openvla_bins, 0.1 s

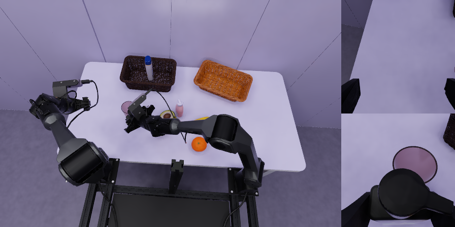R -173 11 930, -56 -14 82, 67 -66 35, 61. L -400 -31 843, -9 -1 100, 99 -13 9, 99. Camera 953, 2 -47 -88

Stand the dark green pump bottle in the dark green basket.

128 128 128 128 128 128 49 128 128 128 128 128 128 254
